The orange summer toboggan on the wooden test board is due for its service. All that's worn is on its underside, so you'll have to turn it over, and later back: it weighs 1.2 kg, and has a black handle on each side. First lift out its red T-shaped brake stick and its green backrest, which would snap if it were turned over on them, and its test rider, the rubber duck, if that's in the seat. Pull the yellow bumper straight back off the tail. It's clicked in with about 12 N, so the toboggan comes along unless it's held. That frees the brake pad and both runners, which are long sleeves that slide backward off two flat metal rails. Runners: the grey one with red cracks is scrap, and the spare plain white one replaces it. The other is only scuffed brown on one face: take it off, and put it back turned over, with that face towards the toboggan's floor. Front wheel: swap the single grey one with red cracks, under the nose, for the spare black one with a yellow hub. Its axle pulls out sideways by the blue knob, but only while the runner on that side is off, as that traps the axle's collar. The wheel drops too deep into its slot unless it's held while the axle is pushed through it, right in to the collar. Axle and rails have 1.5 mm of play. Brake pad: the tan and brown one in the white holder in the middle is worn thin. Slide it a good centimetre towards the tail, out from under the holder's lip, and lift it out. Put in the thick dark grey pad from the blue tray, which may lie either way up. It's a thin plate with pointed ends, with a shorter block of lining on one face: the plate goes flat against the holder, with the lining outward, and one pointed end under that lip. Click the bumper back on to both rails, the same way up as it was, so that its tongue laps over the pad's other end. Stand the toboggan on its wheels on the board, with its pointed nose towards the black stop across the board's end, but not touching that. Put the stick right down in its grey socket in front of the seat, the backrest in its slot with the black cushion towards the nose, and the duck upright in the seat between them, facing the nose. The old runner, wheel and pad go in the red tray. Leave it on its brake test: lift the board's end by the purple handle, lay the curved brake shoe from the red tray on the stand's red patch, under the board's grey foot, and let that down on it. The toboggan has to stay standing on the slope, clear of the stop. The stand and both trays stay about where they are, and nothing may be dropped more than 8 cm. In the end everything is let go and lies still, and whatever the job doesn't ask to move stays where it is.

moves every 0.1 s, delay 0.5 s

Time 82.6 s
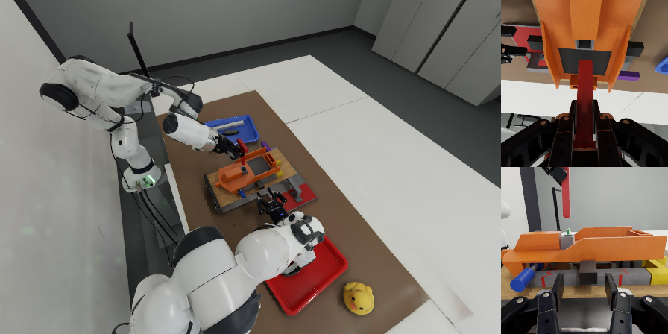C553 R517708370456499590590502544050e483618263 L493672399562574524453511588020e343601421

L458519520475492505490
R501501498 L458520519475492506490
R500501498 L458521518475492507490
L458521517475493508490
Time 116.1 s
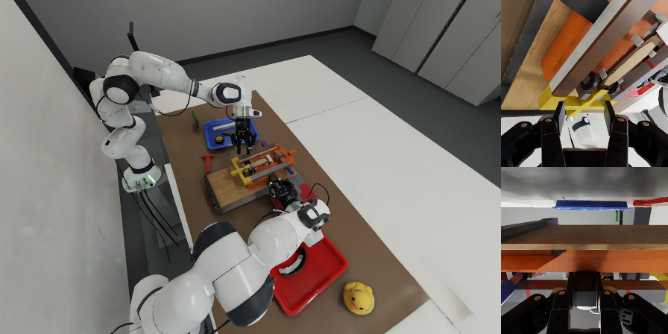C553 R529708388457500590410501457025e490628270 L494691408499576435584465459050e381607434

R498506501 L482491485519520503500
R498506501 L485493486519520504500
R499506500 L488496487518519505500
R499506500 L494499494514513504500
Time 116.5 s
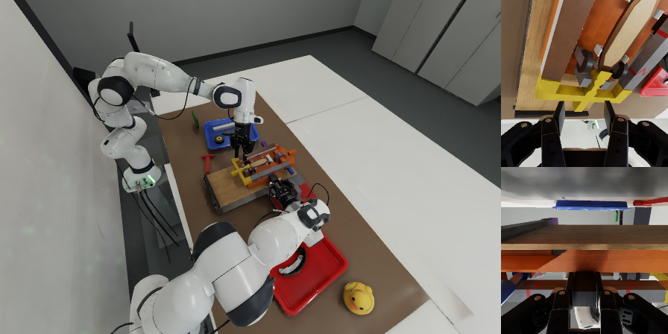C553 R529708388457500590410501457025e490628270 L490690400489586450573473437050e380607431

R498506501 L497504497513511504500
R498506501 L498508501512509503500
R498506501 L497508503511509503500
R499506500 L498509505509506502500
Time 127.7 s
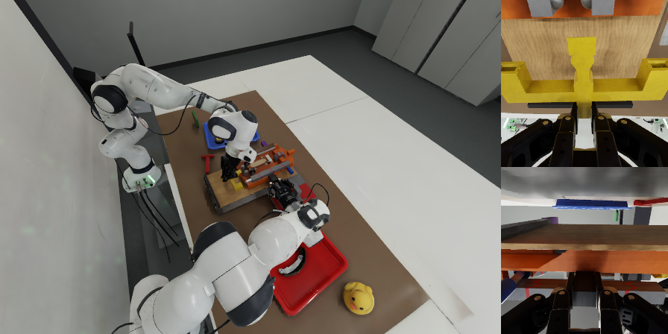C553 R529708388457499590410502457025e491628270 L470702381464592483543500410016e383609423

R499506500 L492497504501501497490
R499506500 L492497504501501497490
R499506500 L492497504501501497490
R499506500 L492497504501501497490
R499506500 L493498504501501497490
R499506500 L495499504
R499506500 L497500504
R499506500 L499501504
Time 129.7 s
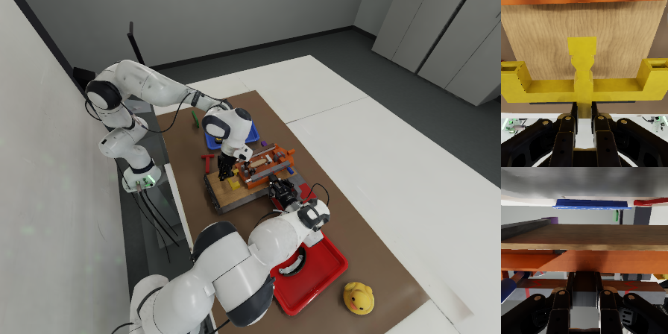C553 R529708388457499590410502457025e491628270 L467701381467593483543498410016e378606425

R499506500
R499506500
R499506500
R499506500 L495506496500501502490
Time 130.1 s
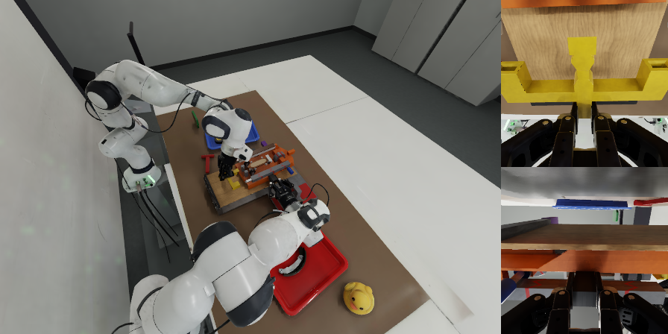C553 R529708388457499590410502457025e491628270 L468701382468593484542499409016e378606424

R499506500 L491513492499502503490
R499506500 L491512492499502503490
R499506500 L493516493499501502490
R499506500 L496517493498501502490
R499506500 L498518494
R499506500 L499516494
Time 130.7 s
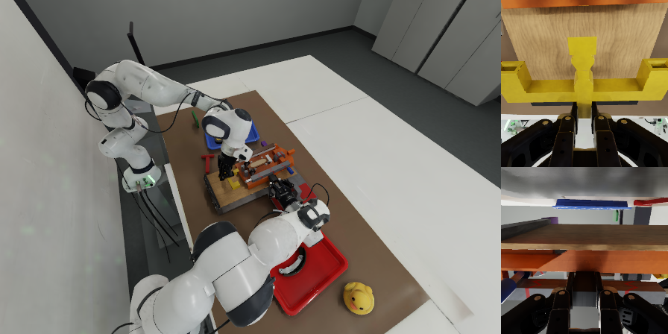C553 R529708388457499590410502457025e491628270 L467702382467593484542500409017e378606424

R499506500 L501515493498501501490
R499506500 L502514493497501501490
R499506500 L503514492497501501490
R499506500 L504514493497501501490
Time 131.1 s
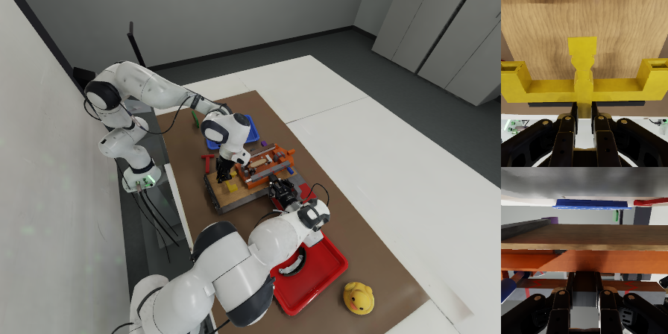C553 R529708388457499590410502457025e491628270 L464706381466593485542501409017e378606424

R499506500 L504514492497502501490
R499506500 L504512492497502502490
R499506500 L504509492497501502490
R499506500 L504507492497501501490
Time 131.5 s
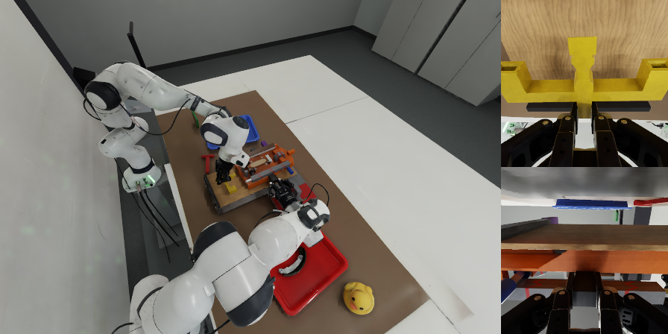C553 R529708388457499590410502457025e491628270 L463709381466593485542501409017e378606424

R499506500 L505505492497501501490
R499506500 L504504492497501501490
R499506500 L504504492497501501490
R499506500 L504504492497501501490
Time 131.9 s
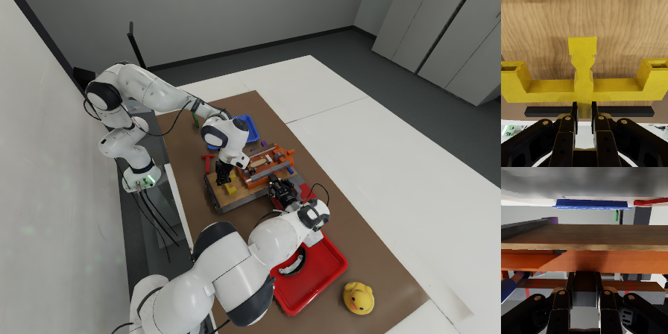C553 R529708388457499590410502457025e491628270 L463711381465593486541502409017e378607423

R499506500 L504504492497501501490
R499506500 L504504492497501501490
R499506500 L504504492497501501490
R499506500 L504504493497501502490
R499506500 L504503495497500502490
R499506500 L505501498
R499506500 L505499499
R499506500 L505497499
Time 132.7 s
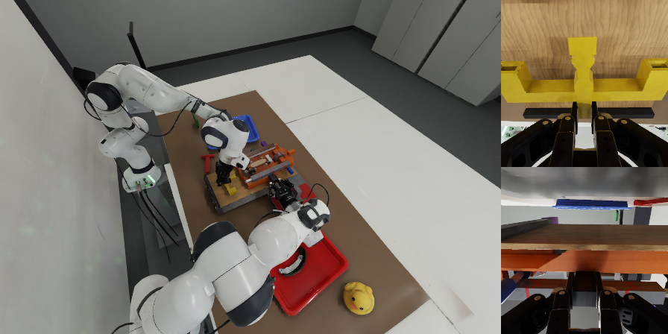C553 R529708388457499590410502457025e491628270 L463712381466593486541501409017e379607423

R499506500 L505497498
R499506500 L505497498
R499506500 L505497498
R499506500 L505497499
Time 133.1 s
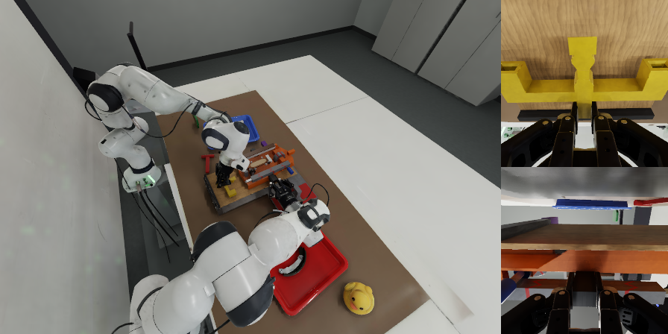C553 R529708388457499590410502457025e491628270 L463714380464592485541501409017e380607423

R499506500 L504497499
R499506500 L504498499
R499506500 L502499500
R499506500
R499506500
R499506500
R499506500 L499498500
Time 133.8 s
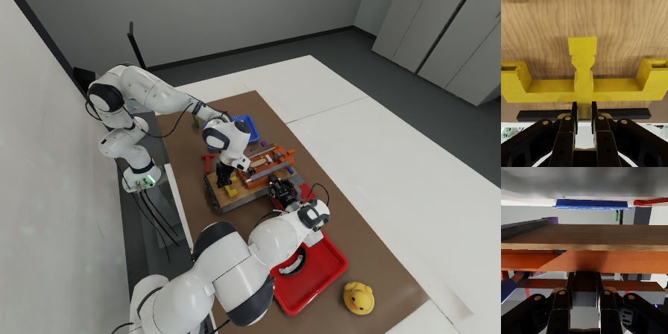C553 R529708388457499590410502457025e491628270 L464713380465592484541500409017e380608423

R499506500 L499498500
R499506500
R499506500
R499506500
R499506500
R499506500
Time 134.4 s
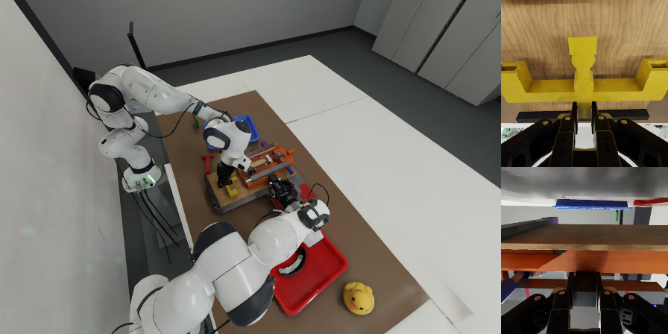C553 R529708388457499590410502457025e491628270 L464713379465592483541499409017e381608423

R499506500
R499506500 L500505500
R499506500 L500510500
R499506500 L500514500
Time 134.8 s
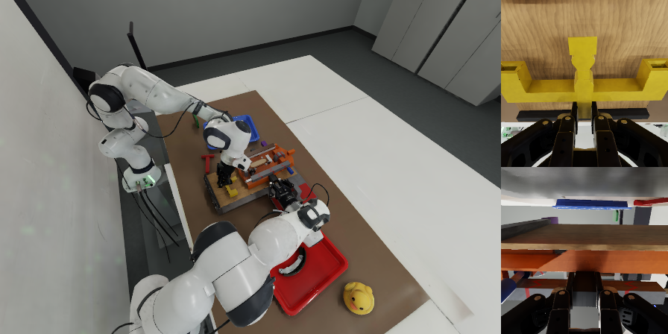C553 R529708388457499590410502457025e491628270 L464713379464592483541499409017e381608423

R499506500 L500517500
R499506500 L501513500
R499506500 L501509499
R499506500 L501505500
R499506500 L501504500
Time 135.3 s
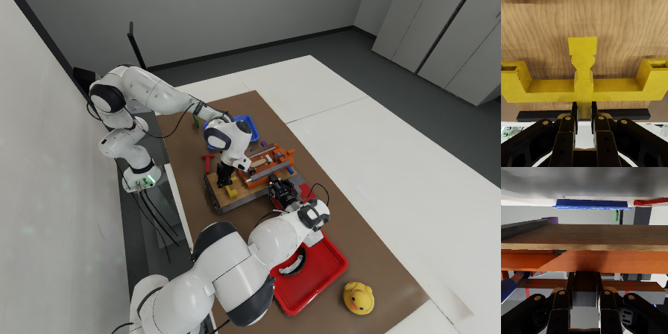C553 R529708388457499590410502457025e491628270 L464714380463592483541500409017e381608422

R499506500 L501504500500500497527
R499506500 L501504500500500498527
R499506500 L500503500500500498527
R499506500 L500503500500499498517
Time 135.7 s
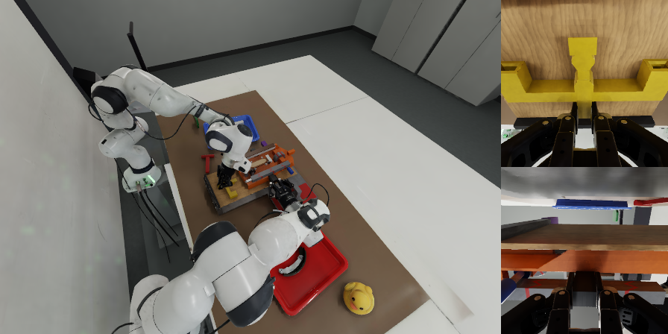C553 R529708388457499590410502457025e491628270 L464717380462591484540500409017e383609422

R499506500 L500503501500499498505
R499506500 L500503501
R499506500 L500503501
R499506500 L500503500
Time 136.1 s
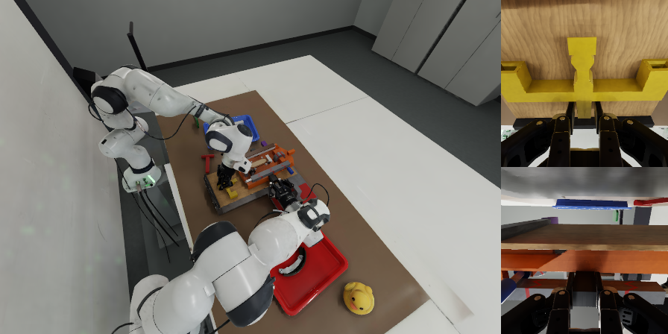C553 R529708388457499590410502457025e491628270 L464717379462591484540500408032e383609422

R499506500 L500503500
R499506500 L499503500
R499506500 L497503501
R499506500 L496502501
R499506500 L497489501
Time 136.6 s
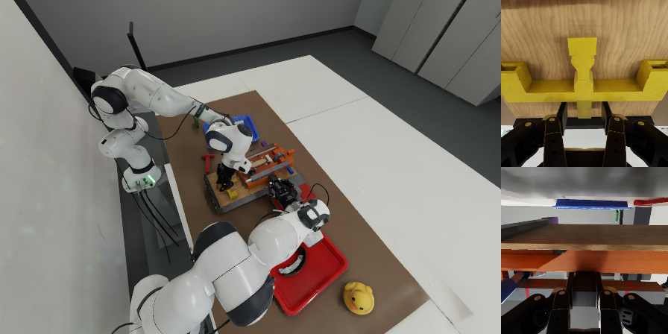C553 R529708388457499590410502457025e491628270 L464717379463591484540500408044e383609422

R499506500 L497476500
R499506500 L497461501
R499506500 L497448502
R499506500 L497452507500494500489
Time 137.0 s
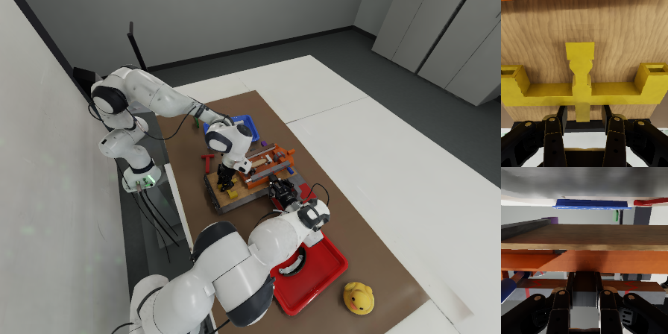C553 R529708388457499590410502457025e491628270 L465718379464592483541499409044e383609422

R499506500 L497462512500488500489
R499506500 L496477518500481501490
R499506500 L494487521498477502500
R499506500 L492493524497474503500
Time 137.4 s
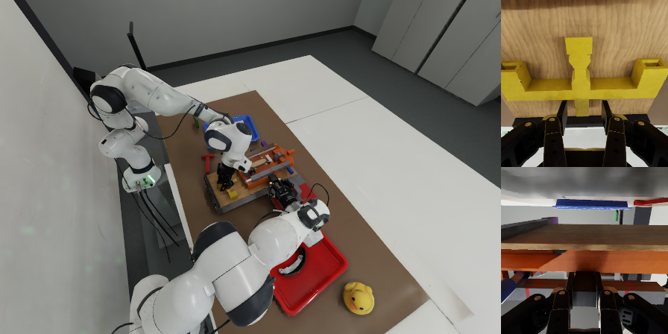C553 R529708388457499590410502457025e491628270 L465714379464592483540498408044e382608422

R499506500 L492496525496472503500
R499506500 L492496524496471503500
R499506500 L491495523496471504500
R499506500 L491494522495472504500
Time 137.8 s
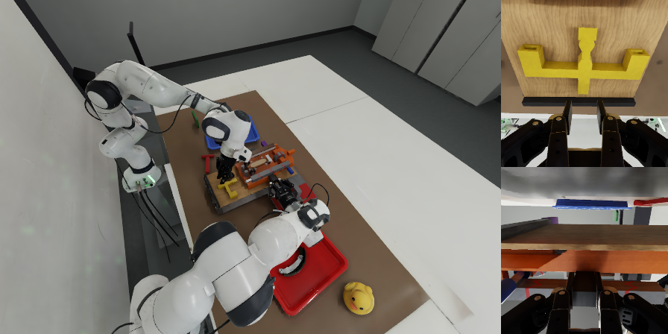C553 R529708388457499590410502457025e491628270 L466704381467592478550497413032e377606425

R499506500 L491494522495472505500
R499506500 L492494522494472505500
R499506500 L492494522494473506500
R499506500 L492494521493473507500
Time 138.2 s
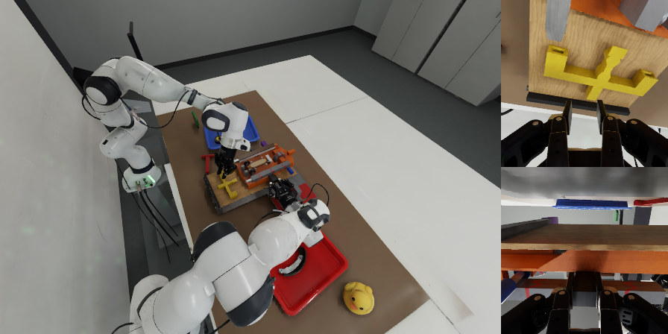C553 R529708388457499590410502457025e491628270 L467704389473590465573496432032e373604430

R499506500 L492494520492473508500
R499506500 L494494520492473508500
R499506500 L494494520492474509500
R499506500 L495493520491474509500
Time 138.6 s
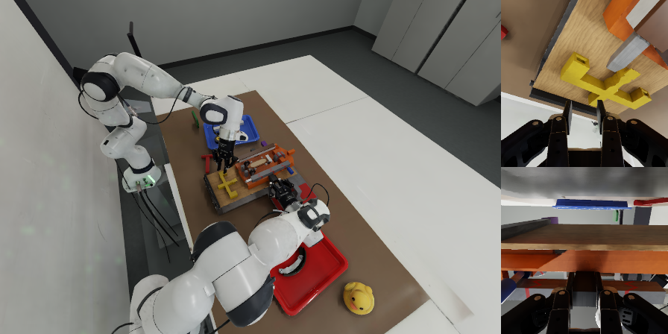C553 R529708388457499590410502457025e491628270 L467704395479586453589497454032e369603433

R499506500 L496493519491475510500
R499506500 L498493519490475511500
R499506500 L498493518490476511500
R499506500 L499492518489477512500
